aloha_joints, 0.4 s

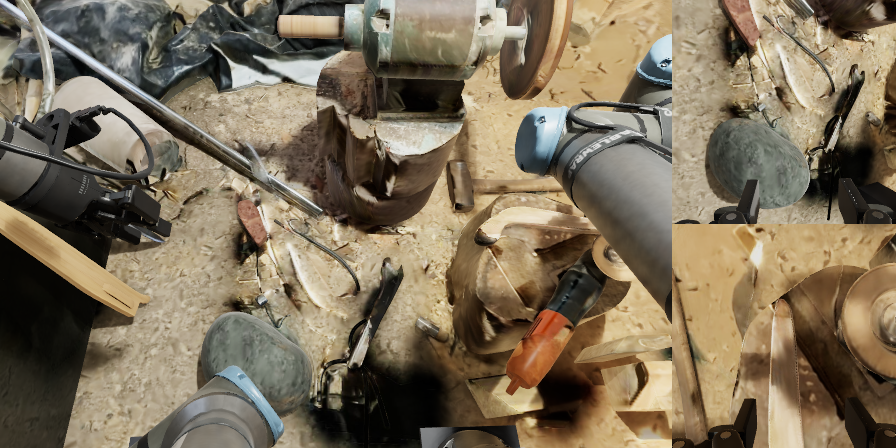R joints -97 -95 -116 -60 78 95, 443 -484 316, -5 -22 -97, -98 21 0, 61. L joints -50 -73 -120 -95 73 42, 350 249 404, -1 -42 -91, 0 -91 42, 56. Camera 94 -13 947, 44 -2 -90, -3 -100 1
[-0.881, -1.266, -2.088, -1.659, 1.270, 0.737, 0.64, -1.691, -1.653, -2.024, -1.042, 1.366, 1.657, 0.69]

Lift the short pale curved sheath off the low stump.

[-0.880, -1.266, -2.088, -1.659, 1.270, 0.737, 0.65, -1.690, -1.834, -2.106, -0.777, 1.366, 1.649, 0.69]
